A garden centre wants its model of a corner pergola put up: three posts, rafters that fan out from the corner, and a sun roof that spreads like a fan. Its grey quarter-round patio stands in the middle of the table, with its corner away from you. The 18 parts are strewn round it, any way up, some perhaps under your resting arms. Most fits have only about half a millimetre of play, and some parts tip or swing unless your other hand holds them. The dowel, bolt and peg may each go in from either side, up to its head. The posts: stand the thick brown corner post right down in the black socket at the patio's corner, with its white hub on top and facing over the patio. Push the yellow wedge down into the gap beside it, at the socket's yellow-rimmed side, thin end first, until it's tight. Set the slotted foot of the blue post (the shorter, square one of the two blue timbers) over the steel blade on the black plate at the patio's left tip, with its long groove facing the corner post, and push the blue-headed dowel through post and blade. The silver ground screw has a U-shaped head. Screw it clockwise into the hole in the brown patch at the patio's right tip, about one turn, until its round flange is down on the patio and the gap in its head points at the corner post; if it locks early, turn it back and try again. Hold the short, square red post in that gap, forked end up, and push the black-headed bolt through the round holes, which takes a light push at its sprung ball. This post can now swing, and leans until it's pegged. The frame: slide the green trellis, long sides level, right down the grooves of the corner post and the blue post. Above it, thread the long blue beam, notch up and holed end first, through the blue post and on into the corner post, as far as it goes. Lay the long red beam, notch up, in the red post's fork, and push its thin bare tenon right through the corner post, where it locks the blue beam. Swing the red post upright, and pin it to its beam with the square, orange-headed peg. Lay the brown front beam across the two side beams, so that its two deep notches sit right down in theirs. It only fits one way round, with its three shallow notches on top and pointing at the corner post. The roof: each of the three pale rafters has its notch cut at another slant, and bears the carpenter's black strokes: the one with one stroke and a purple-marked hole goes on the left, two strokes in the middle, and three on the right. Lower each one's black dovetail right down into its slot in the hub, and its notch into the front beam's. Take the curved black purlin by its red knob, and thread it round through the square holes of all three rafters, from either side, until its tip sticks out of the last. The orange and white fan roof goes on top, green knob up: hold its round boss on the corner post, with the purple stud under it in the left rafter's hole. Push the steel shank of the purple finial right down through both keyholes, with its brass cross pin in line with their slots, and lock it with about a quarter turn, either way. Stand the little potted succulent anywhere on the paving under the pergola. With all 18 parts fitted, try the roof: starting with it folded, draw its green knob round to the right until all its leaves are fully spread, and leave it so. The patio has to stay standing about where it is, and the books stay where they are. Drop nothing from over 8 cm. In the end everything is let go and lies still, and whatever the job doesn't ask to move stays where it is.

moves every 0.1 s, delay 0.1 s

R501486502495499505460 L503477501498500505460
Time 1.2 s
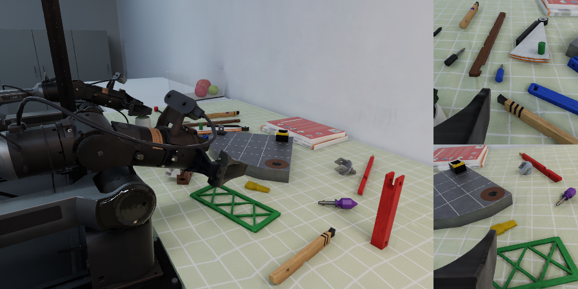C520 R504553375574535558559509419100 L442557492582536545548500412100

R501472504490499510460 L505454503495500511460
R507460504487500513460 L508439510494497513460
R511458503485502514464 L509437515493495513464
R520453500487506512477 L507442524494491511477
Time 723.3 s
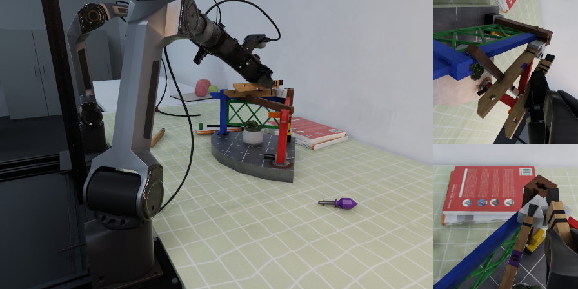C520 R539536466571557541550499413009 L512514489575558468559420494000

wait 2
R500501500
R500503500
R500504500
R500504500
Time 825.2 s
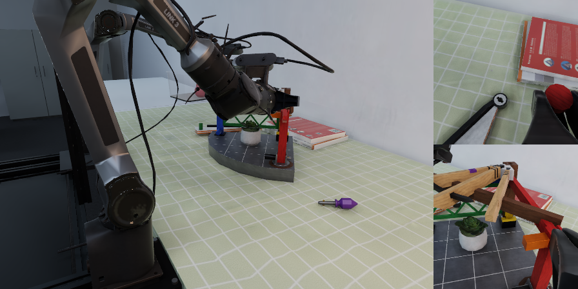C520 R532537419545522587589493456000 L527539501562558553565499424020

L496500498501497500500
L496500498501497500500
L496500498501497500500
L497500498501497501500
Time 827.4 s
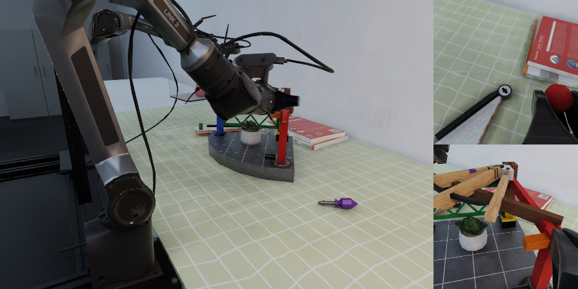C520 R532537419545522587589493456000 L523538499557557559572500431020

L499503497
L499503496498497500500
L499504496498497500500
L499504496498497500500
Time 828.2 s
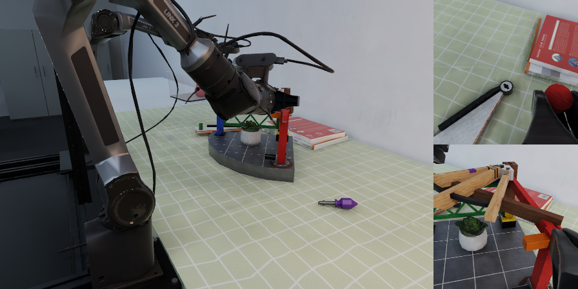C520 R532537419545522587589493456000 L522537497554557562575500434020

L500504499
L501504500
L502504500
L501503500
L501503501
L502503501
L502503500
L501503501
L501503501
L501503500
L501504500
L501504501
L501504499498499501500
L500504498
L499504497
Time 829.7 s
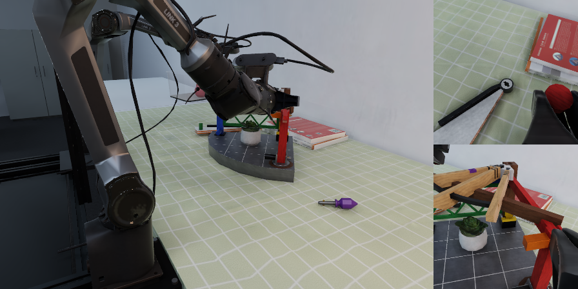C520 R532537419545522587589493456000 L522538496553558562576500436020

L499504497498498501500
L499504496498498501500
L498504495498497501500
L498504495498497500500
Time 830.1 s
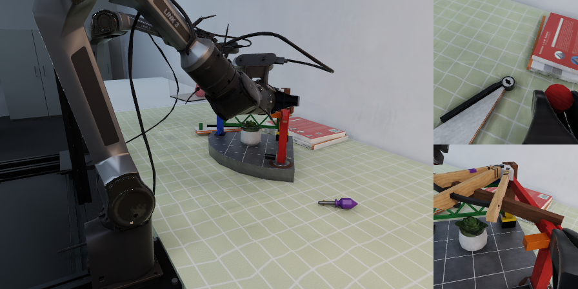C520 R532537419545522587589493456000 L521538495551558563577500437020

L499504495498497500500
L499505495498496500500
L499505495498496501500
L499505495498496500500
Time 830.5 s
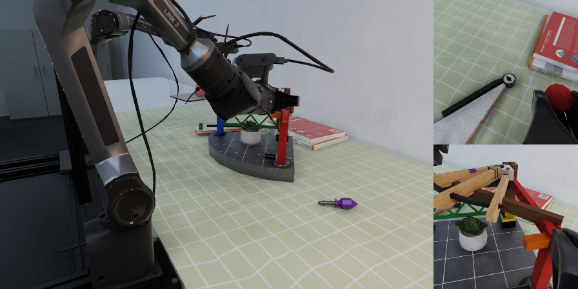C520 R532537419545522587589493456000 L520538494550558564579500439020

L498505496498496500500
L499505496499496500500
L499504496499496500500
L500504497499497501500
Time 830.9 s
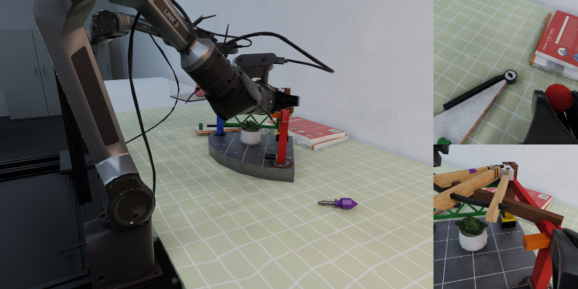C520 R532537419545522587589493456000 L519538493547559566581500442020

L500504499
L501504500
L501504500
L501504500
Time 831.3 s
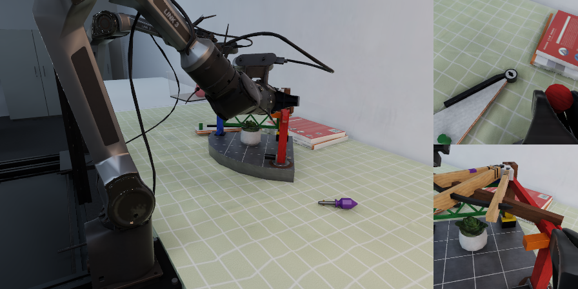C520 R532537419545522587589493456000 L519538492546559567582500443020

L500504500
L500504501
L500504501
L501503501
L501503501
L500503501
L500503501
L500503501
L500503501
R511493507498502497500 L500503501499499500524
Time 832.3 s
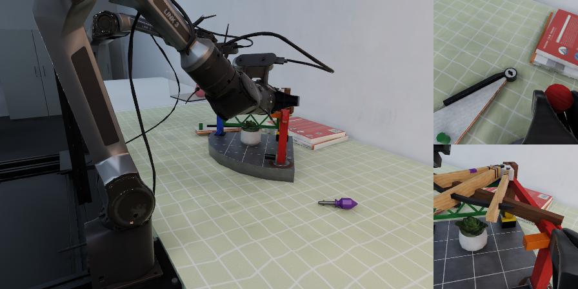C520 R532537419545522587589493456000 L519538492546559566582500443020

R522485515496505493500 L500502501499499500524
R530482519494507492500 L500502501500500500513
R532482520493509492500 L500501502
R531482521493509494500 L500502502
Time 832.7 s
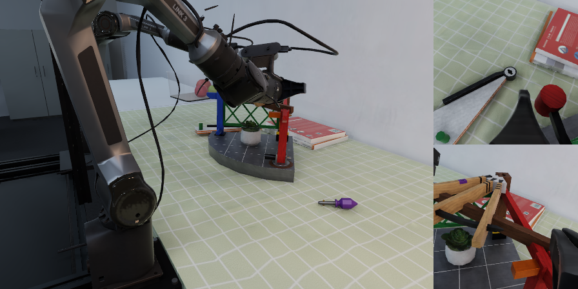C520 R538532424549521585587485454000 L519538492546559566582500443043

R530482522493509495500 L500501502
R528482524493510497500 L497497497
R526483525493510499500 L494493493
R524486524493509500500 L491490491
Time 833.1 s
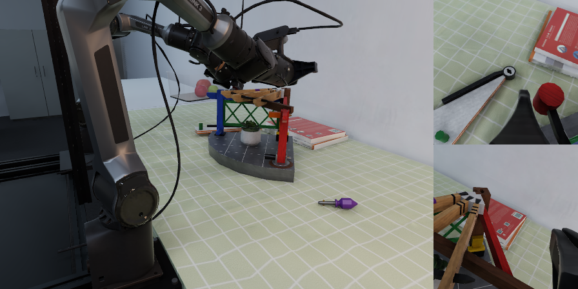C520 R548525433557523579582475448000 L519538490546559566582500442043

R523490526493509504500 L486482493498498499500
R523493529492510507500 L482474495496496497500
R517497522493508507500 L484476498496496497500
R512503520493507509500 L482471505494495494500
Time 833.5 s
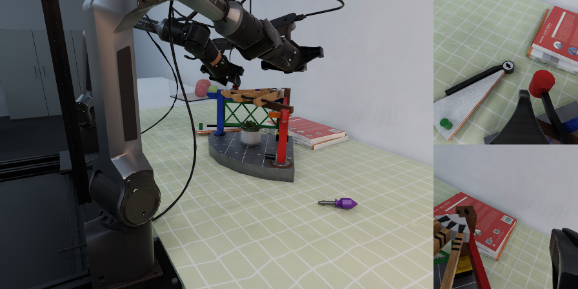C520 R555521443563529573578474443000 L517535487546560565582498443043

R510507520493506511500 L480467512491494492500
R508508521493505512500 L479466515490494491500
R502511523492502513500 L476464516488494490500
R496513525492500515500 L473464516487495490500
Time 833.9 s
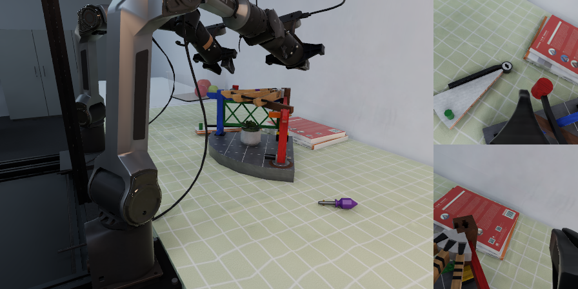C520 R559522452563541566577478439000 L511523488549563561584485448043

R493514524493499514500 L474467513488496491500
R485516526492497516500 L475472509487500493500
R479517529492495517500 L474478506485504495500
R480514522493495513500 L479486504488505497500
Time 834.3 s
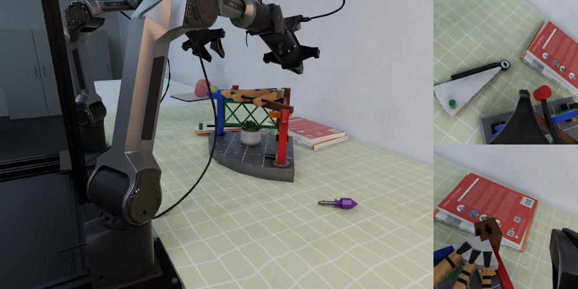C520 R558525460557553563579485441000 L504514492552566554584472454043

R475513520494493513500 L489498499490509501500
R471512521494491513500 L496510495492513504500
R474510518494492511500 L499513494494513505500
R478513513495493509500 L502517493494515505500
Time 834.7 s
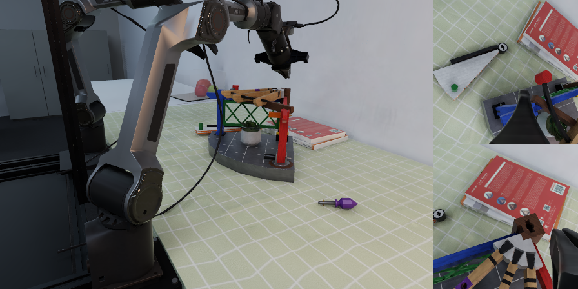C520 R549530469542566563586495448000 L499512491555574538580466450043

R483517508497495507500 L505520492494518505500
R490513503498497504500 L508523491494521503500
R494507500499498503500 L510524490493522502500
R497504499 L513522492493522500500
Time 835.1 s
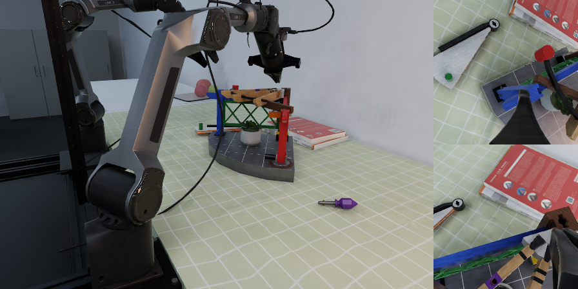C520 R544534472534570563588500453000 L500519487556580521570467437043

R498503498 L515521494493521498500
R499503498 L516518498494519494500
R499503498 L517515501495518492500
R499503498 L518510507497515489500
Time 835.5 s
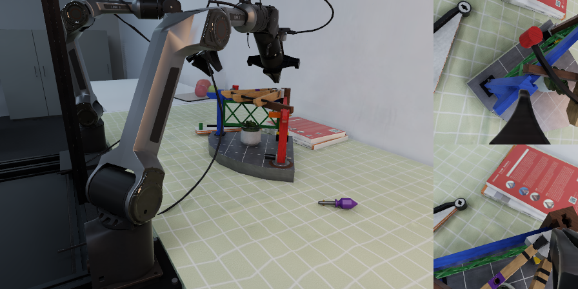C520 R544534473533570563588500453000 L503525484561580500553460425043

R499502498 L518507512498512487500
R499502497 L517505519499508485500
R499502497 L517503525500505484500
R499502497 L515501532502502483500
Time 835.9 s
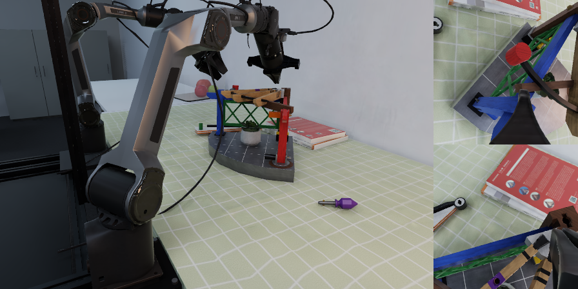C520 R544534473533570563588500453000 L508527487570570488535451420043

R499502497 L513500537504500483500
R499502497 L510501544506497484500
R499502497 L508503548508494485500
R499501498 L505504536506494491500
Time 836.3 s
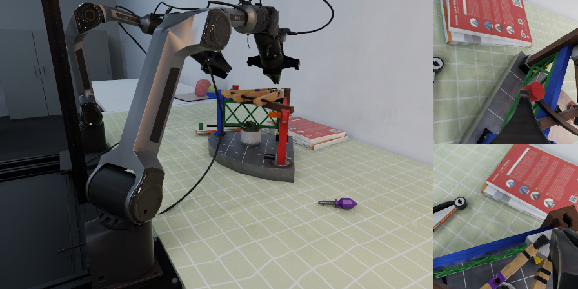C520 R544534473533570563589500454000 L511526497582556488523449417043

R500500498 L503509536507494494500
R500499498 L502514539508494495500
R500499498 L501515535507495496500
R500499498 L502523533508497499500
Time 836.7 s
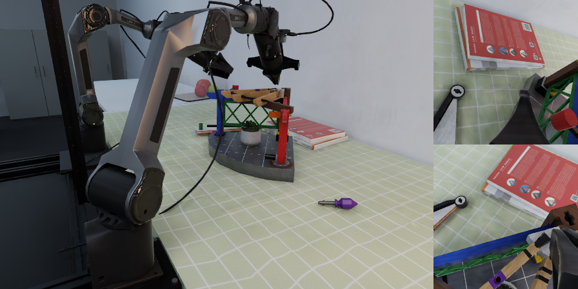C520 R544535473533570563589500454000 L513528507587550496522454414043

R500499498 L504530530509500501500
R500499498 L505533527510501502500
R500499498 L506538523509503504500
L506541518509504505500
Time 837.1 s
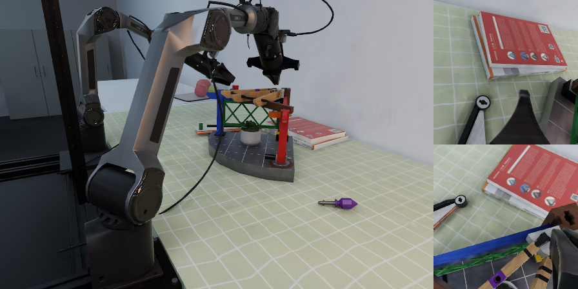C520 R544535472532571563589500454000 L516537514587550499520463409043

L507544516509505506500
L505529513507503504500
R500498499 L505528511507504503500
R500498499 L505532509507506504500
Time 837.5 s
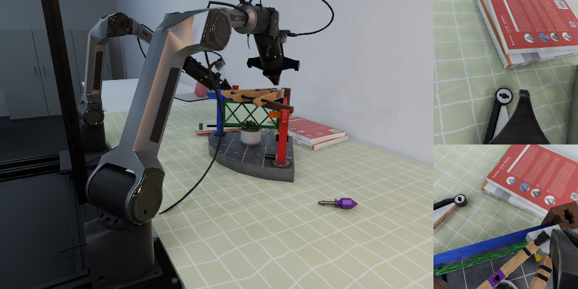C520 R544535472532571563589501454000 L518551517583556497515472405043

L506537507508508504500
R500498500 L504529506505506504500
R500498500 L503524504504505503500
L503520503503504502500
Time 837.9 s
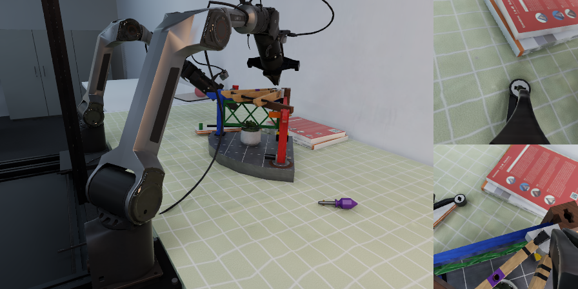C520 R544535472532571563589501454000 L519562518580560495509480402043

L501520502504505502500
R500498500 L501517503503504501500
L501513502502503501500
L501510502
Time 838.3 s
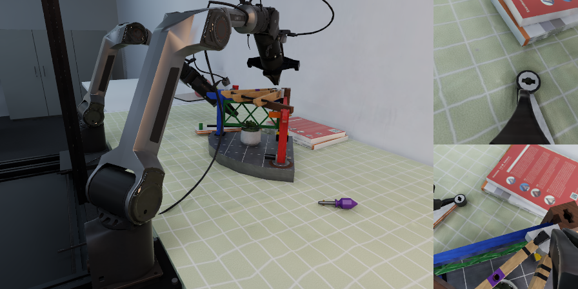C520 R544535472532571563589501454000 L520569518578563493504484401043

L501509502501502500500
L501509501
L501508501501502500500
L501508501
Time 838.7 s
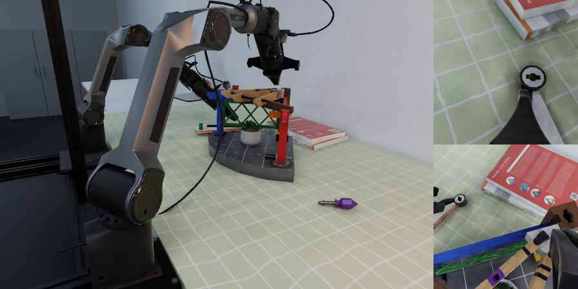C520 R544535472532571563589501454000 L520572518577563492502486401043

L501505501500501500500
L501502501
hold
hold
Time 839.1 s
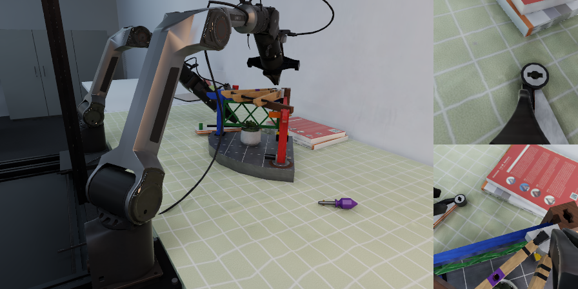C520 R544535472532571563589501454000 L520574518577564492500487401043

hold
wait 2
L499500502
L500499503
L500498503
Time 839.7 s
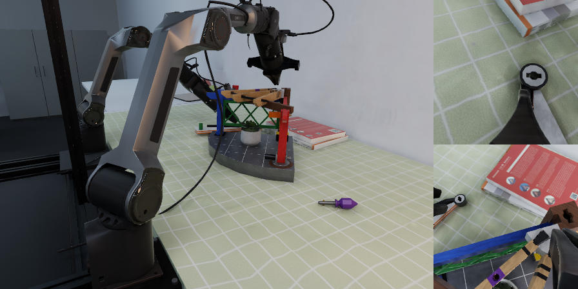C520 R544535472532571563589501454000 L520574518577564491499487401043

L500499503
L499500503
L498500502
L498501502
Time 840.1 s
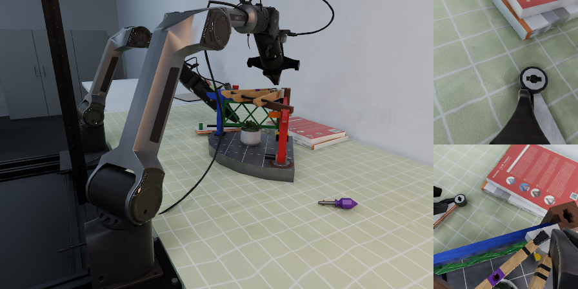C520 R544535472532571563589501454000 L521574518577563491499487401043

L498501502
L498501502
L498501502
L498501502
L498501502
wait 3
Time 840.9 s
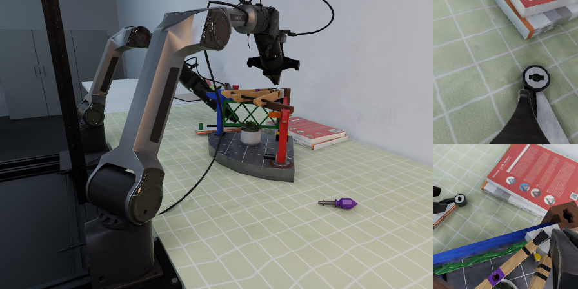C520 R544535472532571563589501454000 L520574519577563491499487401043

hold
L507506501501499499500
L512510502
L515512503501498498500
L512507503
L511505503
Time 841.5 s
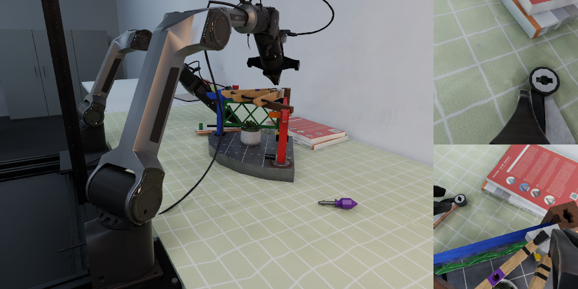C520 R544535472532571563589501454000 L523577519578563491501486401043

L511504503
L511505502502498499500
L509505501
L509505501
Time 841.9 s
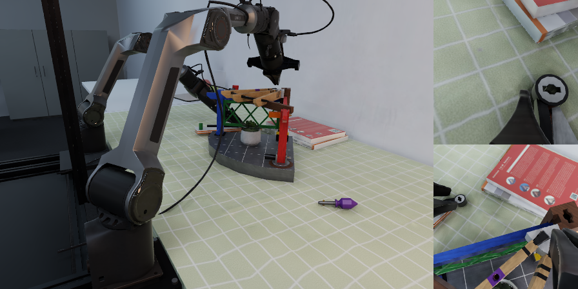C520 R544535472532571563589501454000 L526579520578562492501486401043

L509504501
L509504501
L507502500
L505501500
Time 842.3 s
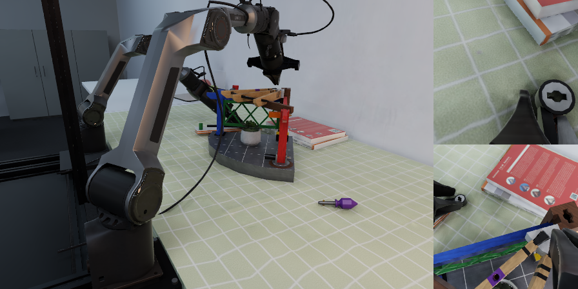C520 R544535472532571563589501454000 L528581520578562493502486401043

L503499501
L503499501
L503499501
L502499501
L502500501
L502500501
L502500501
L502500501
L502499501
L502499501
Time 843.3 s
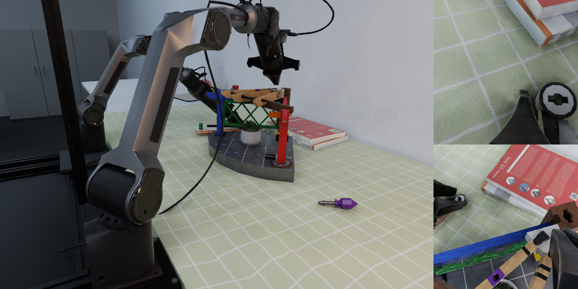C520 R544535472532571563589501454000 L528581520578562493502486401043

hold
hold
hold
L501500500500500499460
L500500500500500499460
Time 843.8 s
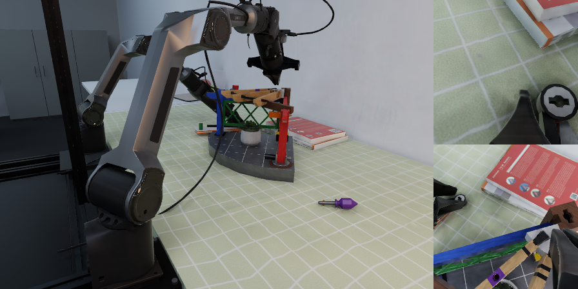C520 R544535472532571563589501454000 L529581520579562494502487401036

L500500500500500500471
L500501499500500500471
L499501499500500500471
hold
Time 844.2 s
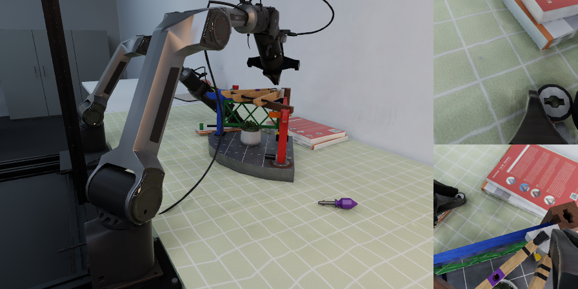C520 R544535472532571563589501454000 L529581520579561494503487401029

hold
L499501499
L499501499
L499501499
L499501499
L499501499
L499501499
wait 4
R500503500
R500505500
R500508500
R500510500
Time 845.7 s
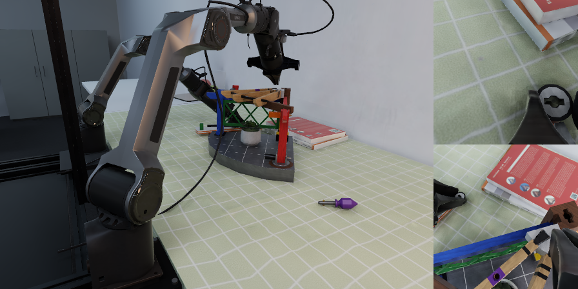C520 R544535472532571563589501454000 L529581520579561494502488401029

R500510500
R501508500
R501507501
R501507501
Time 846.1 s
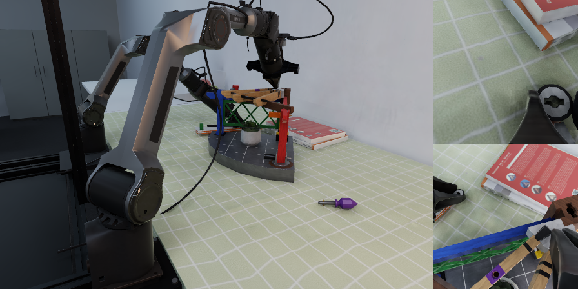C520 R543538472532571562589501454000 L529581520579561494502488401029

R501507501
R500508501
R500506501
R500505500
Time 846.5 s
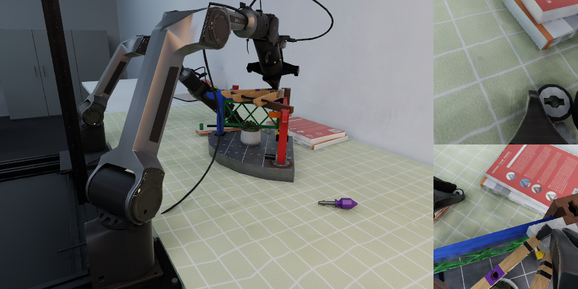C520 R544539472532571563589501454000 L529581520579561494502488401029

R500503500
R500503501
R500503501
R500503501
R500503501
R500503501
R500503501
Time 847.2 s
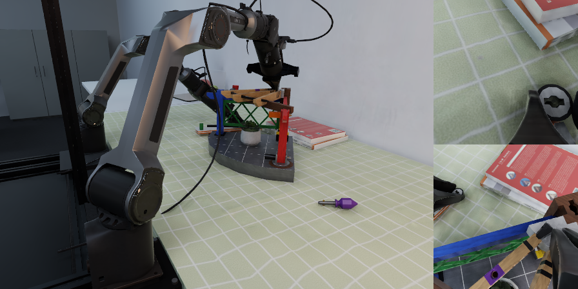C520 R543539472532571563589501454000 L529581520579561494502488401029

R500503501
hold
hold
hold
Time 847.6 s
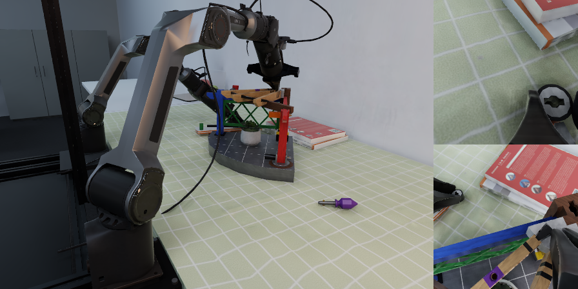C520 R544539472533571563589500454000 L529581520579561494502488401029

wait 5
R499492498 L500489500
R499482497 L500477500
R498475496 L502465500
R499469496 L506455502500500497490
R499476494501503503500 L512449502501501493490
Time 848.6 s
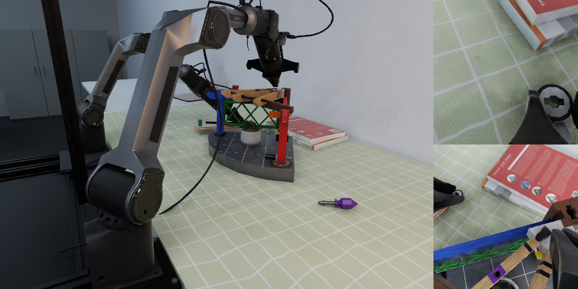C520 R543535472532571563589501454000 L528577520577563494502487401029

R498485491503506507500 L517446501501501490490
R498493489504509510500 L519446500501502489490
R499495489505510512500 L518445499501502489490
R498497489506510513500 L517444497501503489490
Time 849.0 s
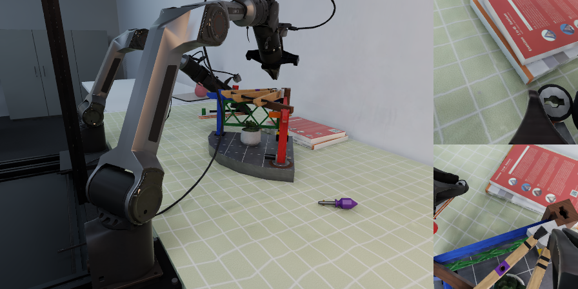C520 R542531470531571563587506451000 L531565520581558494501488401029

R498497490506510513500 L515443497501502489490
R498496490506510512500 L514443495501503489490
R498494491506510512500 L512443494501503489490
R499494491506511512500 L511444493501503489490
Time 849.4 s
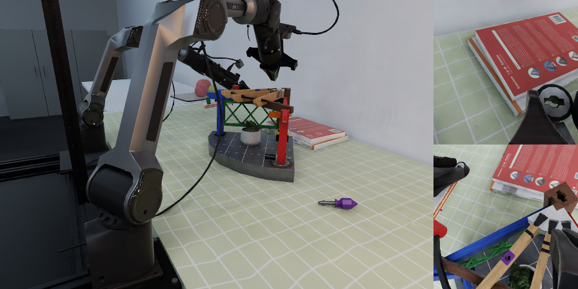C520 R540531467527572564578522442000 L536549520587549493498489401029

R499494491506511512500 L510443492501503490490
R498495491506511512500 L509442491501503490490
R498495491506510512500 L507443489501503490490
R498495491507510512500 L506444486501504491490
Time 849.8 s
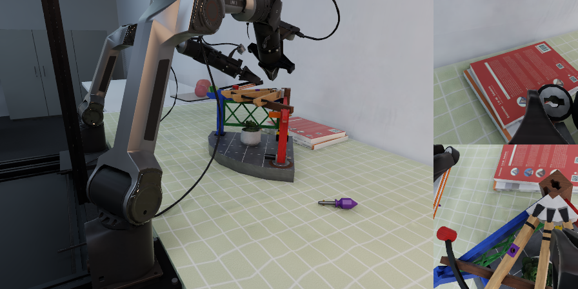C520 R539530464525572564567535435000 L539535517591541491495490401029

R499495491507511512500 L505444484501505492490
R499495491506511511500 L505445482501505492490
R498495491506511511500 L505450475502505494490
R498495491506511512500 L506455469502506496490
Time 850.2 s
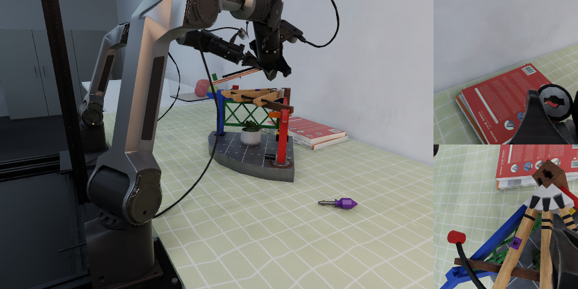C520 R537529462523572566555546430000 L541521513593535487489492401029

R498495491506510512500 L507460466501506498490
R499496491506510512500 L509473463501506502490
R498496490506511512500 L510485461501505505490
R498496491505511511500 L512495461502505507490
